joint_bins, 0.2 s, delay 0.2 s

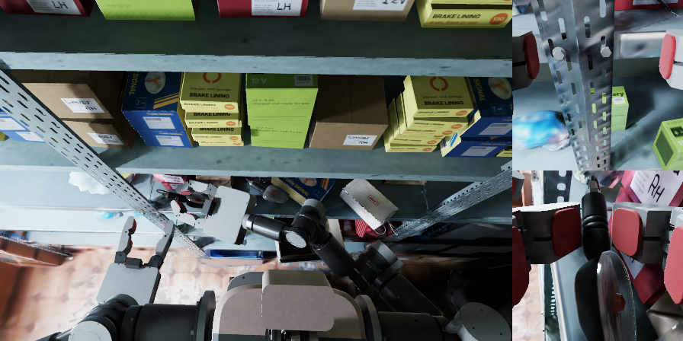R joints 154 -124 -118 -55 34 56 -33, 364 326 413, 36 86 -36, 93 -30 21, 17. L joints 158 23 -33 -127 115 89 -124, 289 408 365, 95 -6 -30, -8 -100 -5, 106. Camera 44 54 1397, 39 3 -92, 3 -100 -1

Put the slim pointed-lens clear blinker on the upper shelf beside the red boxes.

127 128 127 127 128 128 127 41 128 128 128 128 128 128 128 255
